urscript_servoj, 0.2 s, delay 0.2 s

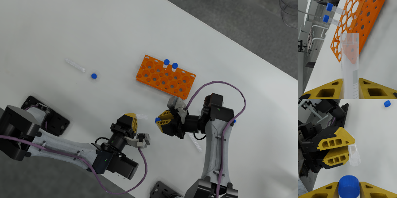R joints 17 110 77 -82 -65 -78, 232 -85 155, -43 82 -38, 80 15 -58, 20. L joints -83 104 62 -38 -67 -16, 190 2 118, 92 4 -39, -33 -46 -82, 13. Camera 211 -50 971, 8 5 -100, 55 -84 0
servoj([0.2930, 1.9182, 1.3438, -1.4298, -1.1388, -1.3591]) # right
rq_move(201) # right
servoj([-1.4525, 1.8161, 1.0839, -0.6699, -1.1608, -0.2797]) # left
rq_move(220) # left

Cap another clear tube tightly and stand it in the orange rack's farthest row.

servoj([0.2976, 1.9078, 1.3508, -1.4347, -1.1436, -1.3696]) # right
rq_move(232) # right
servoj([-1.4609, 1.8070, 1.1006, -0.6486, -1.1754, -0.2894]) # left
rq_move(255) # left
